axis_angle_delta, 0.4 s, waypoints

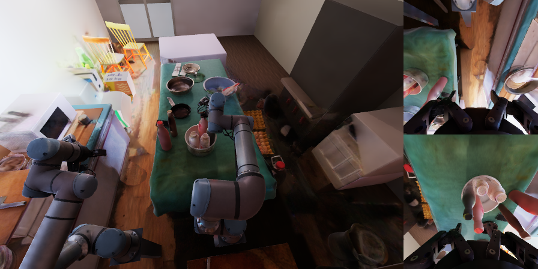R 619 -273 344, 49 2 -87, -2 100 1, 69. L 371 368 399, 46 0 -89, -3 100 -1, 88. Camera -129 -112 1110, 62 -9 -78, -14 -99 0

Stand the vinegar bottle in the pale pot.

right position: 3.3 14.4 -0.4; rotation: 0.00 -0.01 1.00 13.1; gripper: 6.8
left gripper: 8.8
